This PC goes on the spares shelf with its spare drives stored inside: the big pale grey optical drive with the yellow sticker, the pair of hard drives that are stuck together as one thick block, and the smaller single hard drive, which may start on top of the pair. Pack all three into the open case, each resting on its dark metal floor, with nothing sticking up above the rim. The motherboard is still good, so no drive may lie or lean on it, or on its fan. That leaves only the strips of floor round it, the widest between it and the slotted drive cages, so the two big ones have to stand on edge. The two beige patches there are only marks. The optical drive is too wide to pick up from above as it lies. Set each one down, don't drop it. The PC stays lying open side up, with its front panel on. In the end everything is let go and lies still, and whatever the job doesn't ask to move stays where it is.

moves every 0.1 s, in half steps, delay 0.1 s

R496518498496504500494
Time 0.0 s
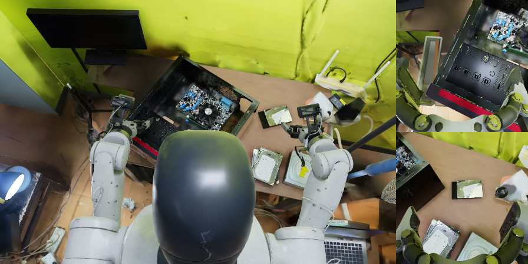C570 R588774364481555582598503521121e578771243 L440774367513559579598502482121e426768245

R492536499490506499494
R480572496480510498482
R475596494474514498485
R467606493472516501477
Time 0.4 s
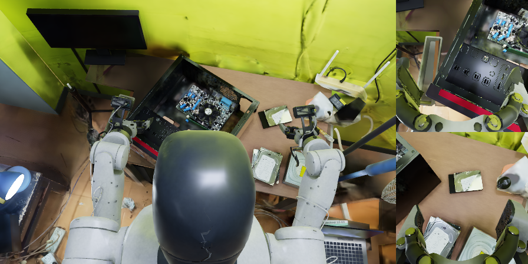C570 R587787363489565575599503513103e574771244 L440774367513559579598502482121e426768245

R467610495472516499484
R463608495472516499477
R465608495472516499484
R468598497474514500479
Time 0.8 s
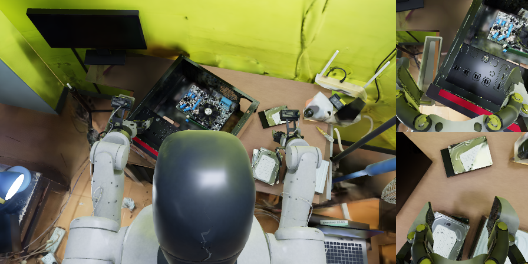C570 R582807362499578563600502500078e569773246 L440774367513559579598502482121e426768245

R472590497476514500487
R478562500484510499489
R482538502490504499494
R492516503
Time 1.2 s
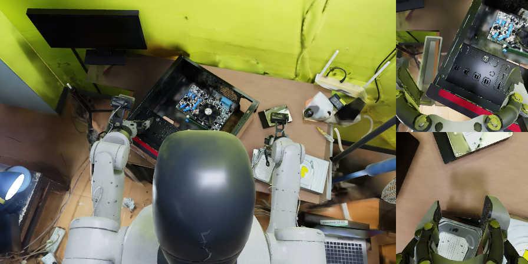C570 R578822361504586551600500491059e564773250 L440774367513559579598502482121e426768245

R496504502
hold
hold
R498518500
R498536500
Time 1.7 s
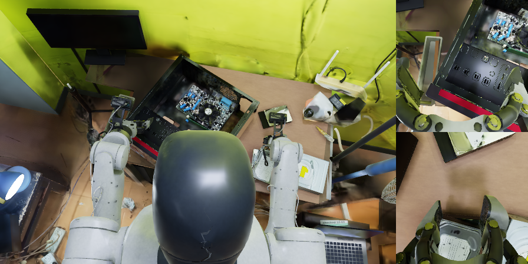C570 R578824361505586550600500491057e564773251 L440774367513559579598502482121e426768245

R495556494
R495566488
R491548467
R488522451
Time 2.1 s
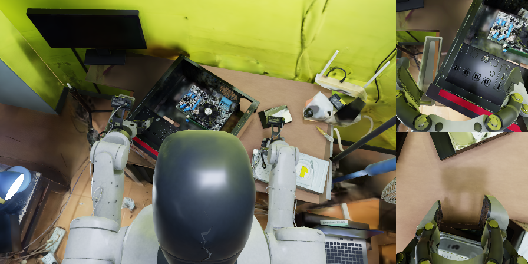C570 R577834360505586550600500490057e563773250 L440774367513559579598502482121e426768245

R485506443
R482508431
R483510425
R483514421
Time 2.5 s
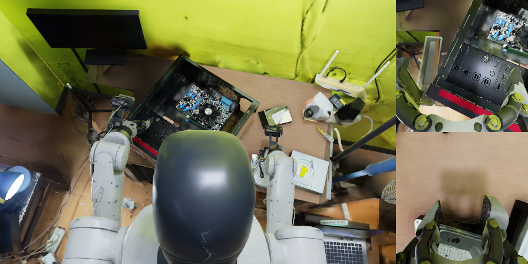C570 R575834350505585552600500491057e562773240 L440774367513559579598502482121e426768245

R486514433
R487514445
R491514465494502501500
R494514478494502503500
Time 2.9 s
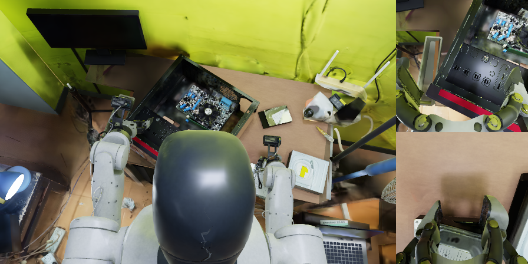C570 R573834341505585552600500490057e560772231 L440774367513559579598502482121e426768245

R495514484
R495514484
R495514484
R495514484
R495514484
R495514484
R495492486
R495472488
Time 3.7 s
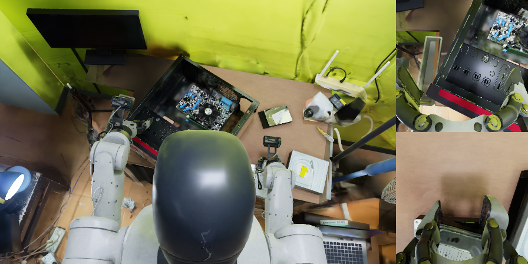C570 R572834340505586551599500490057e560771229 L440774367513559579598502482121e426768245

R494450476507486491500
R490436461518474482500
R484460431522466476506
R481480419526462474506
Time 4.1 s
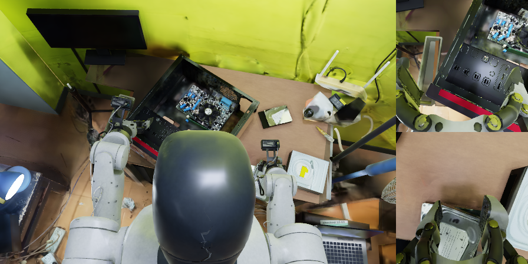C570 R570822334506579561599489504058e564766217 L440774367513559579598502482121e426768245

R478492408524458472507
R478492408522458472500
R478494410522458472506
R478492412524458472500
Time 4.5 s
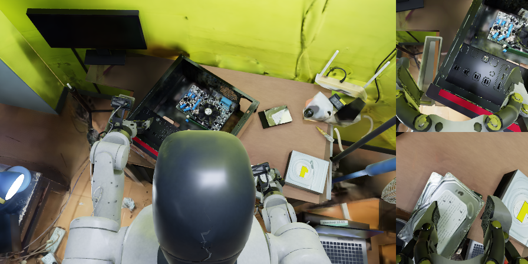C570 R567819320501565576591469526066e572753198 L440774367513559579598502482121e426768245

R478496412523460470505
R480500413521460470500
R481510421521462470505
R486514431525464468500
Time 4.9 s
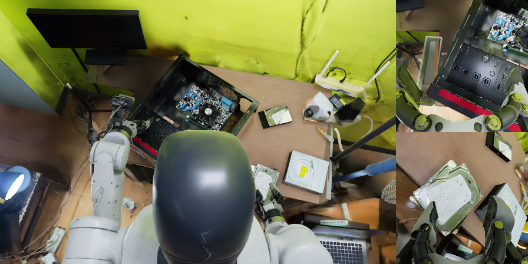C570 R563815306491549587571443540072e580738188 L440774367513559579598502482121e426768245

R487526441525466466500
R490532451525468464500
R495540466527472463500
R498546480529476463500
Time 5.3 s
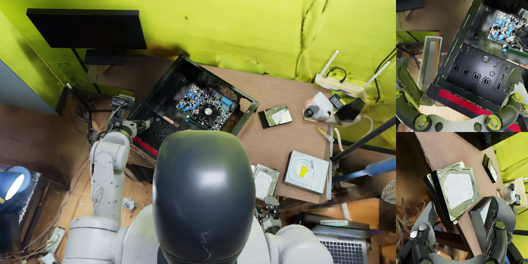C570 R560819295480534592543419539074e583736189 L440774367513559579598502482121e426768245

R501554490531478461500
R502558496533480461500
R504554500529484465500
R502552502525486468500
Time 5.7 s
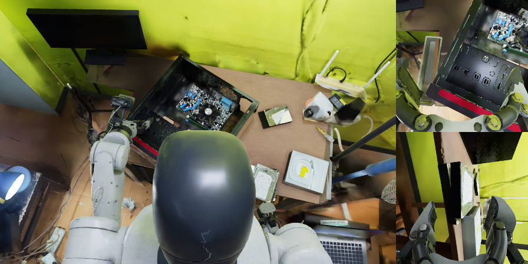C570 R560828292472518594511403522074e581747195 L440774367513559579598502482121e426768245

R502536502518490478500e469544533
R504524504509496487500e453532518
R506510503503500494500
R506504503
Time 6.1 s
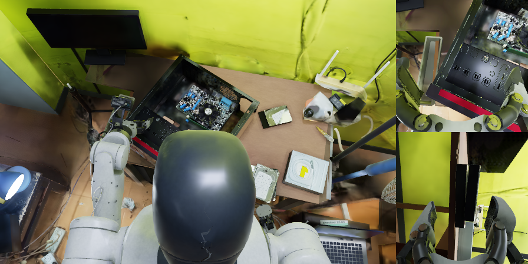C570 R560835292467512594496401511074e575755201 L440774367513559579598502482121e426768245

R502500504
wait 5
R499496514502498500500
R499492528
R492490547502498500500
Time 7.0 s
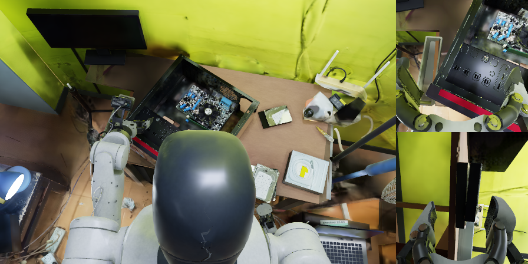C570 R560835294467512594496401511074e573756202 L440774367513559579598502482121e426768245

R487490555502496500500
R488492545
R489496531
R491500513500500502460
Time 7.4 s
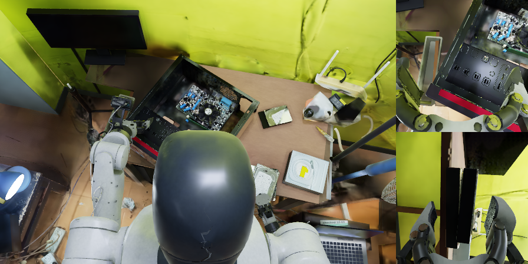C570 R559833303466511593495401510074e573758205 L440774367513559579598502482121e426768245

R494498505500500502460
R498498500500500500467
R498494500502500500486
R498494500502500500486
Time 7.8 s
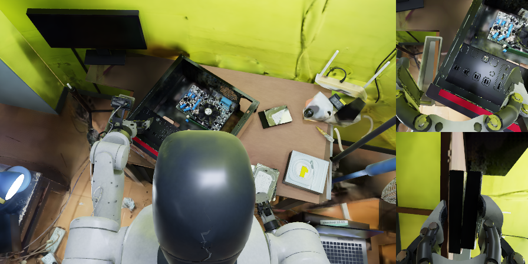C570 R558834304466511593496401510043e573759205 L440774367513559579598502482121e426768245

R498492500502500500486
R498486500
R498478500
R500464502
